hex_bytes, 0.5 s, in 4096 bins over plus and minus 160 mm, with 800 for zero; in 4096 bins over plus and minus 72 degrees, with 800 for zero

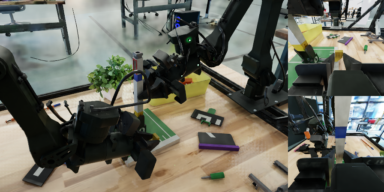R -14 304 468, -82 27 -51, -53 0 85, 18. L 21 394 391, 80 34 50, 53 0 -85, 20. Camera 452, 0 55 83, 100 0 0

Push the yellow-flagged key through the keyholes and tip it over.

5F27FC88E800800800FFF800800800800800800FFF
